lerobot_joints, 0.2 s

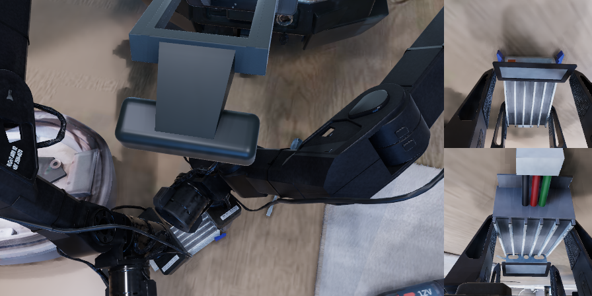R joints 31 119 -106 19 -11 57, 293 -79 25, -28 26 -92, -70 -72 0, 57. L joints -50 132 -98 -4 47 -160, 229 -17 53, -2 3 -100, 70 71 1, 64. Camera 518 42 758, -51 -8 -86, -16 99 0
{"right_j1.pos": 31.2, "right_j2.pos": 119.2, "right_j3.pos": -106.5, "right_j4.pos": 18.8, "right_j5.pos": -10.5, "right_j6.pos": 57.2, "right_grip.pos": 61, "left_j1.pos": -50.2, "left_j2.pos": 132.2, "left_j3.pos": -98.3, "left_j4.pos": -3.6, "left_j5.pos": 47.3, "left_j6.pos": -159.8, "left_grip.pos": 69}

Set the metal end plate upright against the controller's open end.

{"right_j1.pos": 31.9, "right_j2.pos": 119.9, "right_j3.pos": -105.9, "right_j4.pos": 18.6, "right_j5.pos": -10.0, "right_j6.pos": 57.1, "right_grip.pos": 17, "left_j1.pos": -50.6, "left_j2.pos": 132.3, "left_j3.pos": -99.1, "left_j4.pos": -4.6, "left_j5.pos": 47.0, "left_j6.pos": -159.7, "left_grip.pos": 66}
